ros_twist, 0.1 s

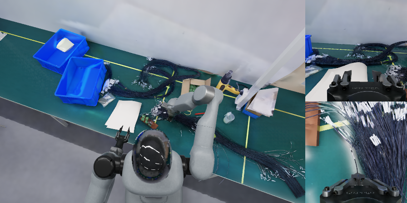R 420 -128 10, 0 0 -100, 85 -53 -1, 1. L 307 209 169, 95 -18 -24, -18 -98 1, 48. Camera -119 -12 1398, 46 2 -89, 3 -100 -1

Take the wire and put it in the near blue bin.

right_twist: {linear: {x: -0.007, y: -0.001, z: 0.164}, angular: {x: -0.01, y: 0.00, z: 0.12}}
right_gripper: {position: 0.000}
left_twist: {linear: {x: 0.011, y: -0.082, z: 0.000}, angular: {x: -0.28, y: 0.25, z: -0.26}}
left_gripper: {position: 0.026}
